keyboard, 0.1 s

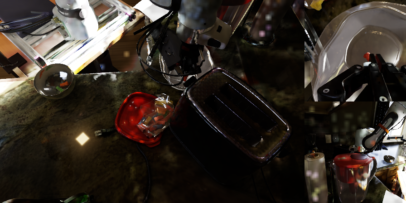R 105 532 381, -1 100 -2, -35 2 94, 8. Camera 568, 0 89 46, 100 0 0

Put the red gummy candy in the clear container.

> z18
